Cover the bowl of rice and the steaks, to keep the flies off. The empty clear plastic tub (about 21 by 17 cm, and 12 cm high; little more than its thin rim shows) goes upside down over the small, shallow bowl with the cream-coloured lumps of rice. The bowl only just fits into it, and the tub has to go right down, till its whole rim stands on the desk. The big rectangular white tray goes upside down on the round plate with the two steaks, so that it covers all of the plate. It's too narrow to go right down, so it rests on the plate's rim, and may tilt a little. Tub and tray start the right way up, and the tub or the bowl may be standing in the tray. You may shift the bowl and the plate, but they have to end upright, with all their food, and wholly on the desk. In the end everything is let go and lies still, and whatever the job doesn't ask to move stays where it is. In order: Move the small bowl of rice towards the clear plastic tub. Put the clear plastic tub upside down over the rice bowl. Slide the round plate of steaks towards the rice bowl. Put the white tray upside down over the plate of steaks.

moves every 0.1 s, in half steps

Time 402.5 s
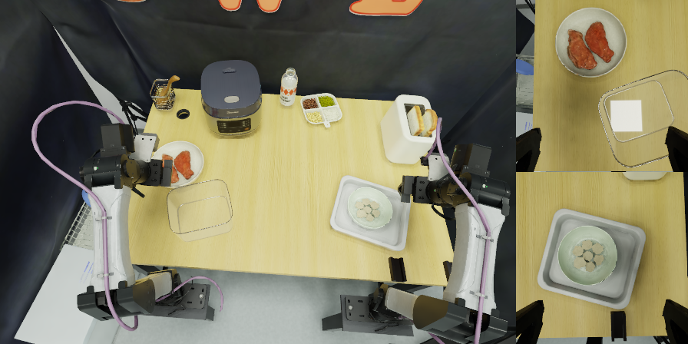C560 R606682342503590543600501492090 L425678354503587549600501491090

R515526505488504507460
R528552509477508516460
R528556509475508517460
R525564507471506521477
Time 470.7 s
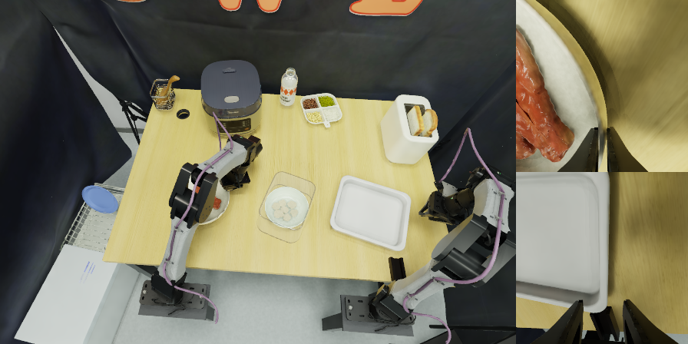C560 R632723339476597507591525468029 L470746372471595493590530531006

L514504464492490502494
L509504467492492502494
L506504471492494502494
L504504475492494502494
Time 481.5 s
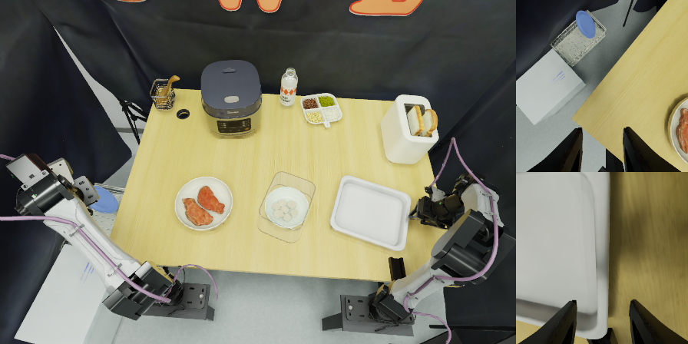C560 R630734340476597507591525467039 L381677333472587540582500558029

L494490506
L494492506
L494492506
L494492506
L494492506
L494492506
L494492506
L496492505
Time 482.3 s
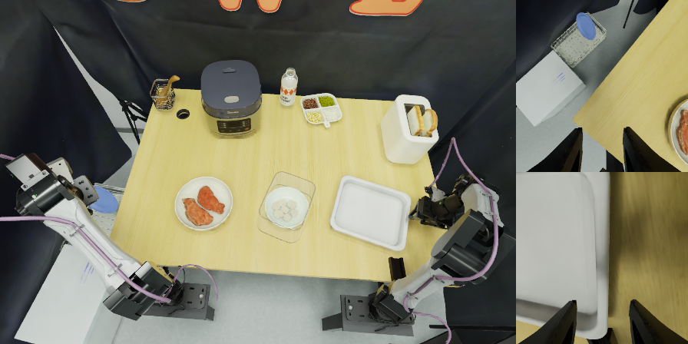C560 R630734340476597507591525467039 L381677333471587540582501558029

L498494504
L497494502
L498496501
L498496501
L498496501
hold
L498496501
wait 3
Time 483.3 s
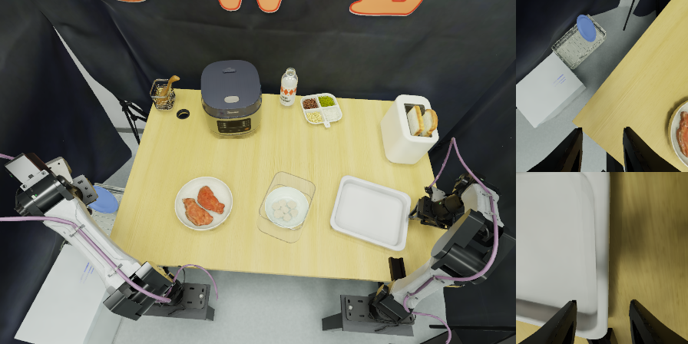C560 R630734340476597507591525467039 L380676333470586541582501558029

hold
hold
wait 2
R495518503
R491538505
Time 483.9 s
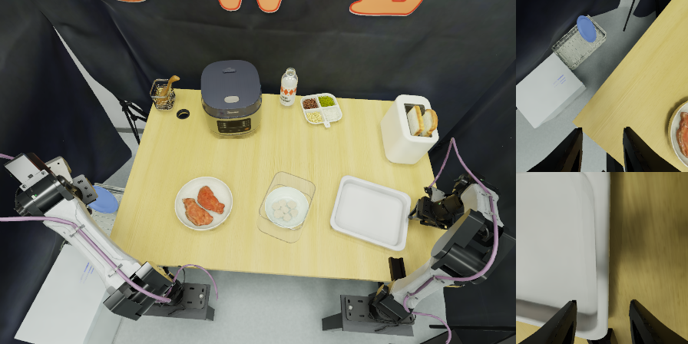C560 R629735340476597507591525467039 L380676333470586541582501558029

R491536505
R496538509
R499536514
R498538513
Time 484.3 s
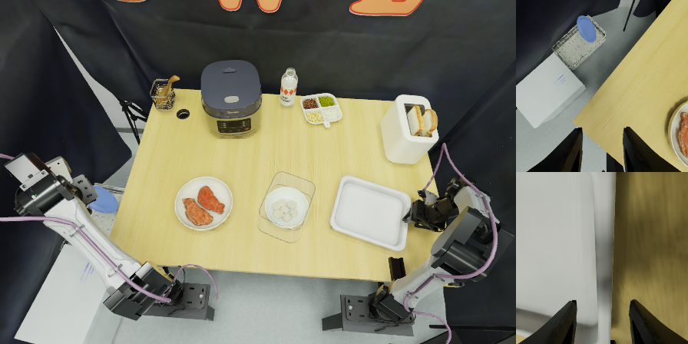C560 R627741340475597506591525467039 L380676333470586541582501558029

R500528512
R502522511
R503518512
R499520510
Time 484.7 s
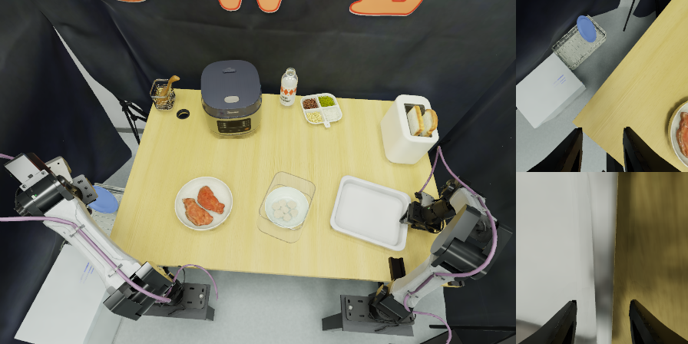C560 R626745340476597506591525467039 L380676333470586541582501558029

R498522508
R497522506
R499522505
R500516507
